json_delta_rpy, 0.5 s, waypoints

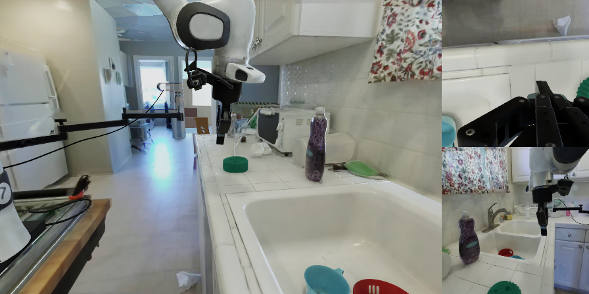R 471 181 366, -10 19 -98, 10 98 18, 0. Camera 364 -405 498, 18 95 -25, 98 -19 -1

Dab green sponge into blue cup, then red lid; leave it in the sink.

{"arm": {"position": {"x": 70.7, "y": 187.8, "z": -58.9}, "rotation": {"roll": -3.5, "pitch": -4.5, "yaw": 4.0}}}
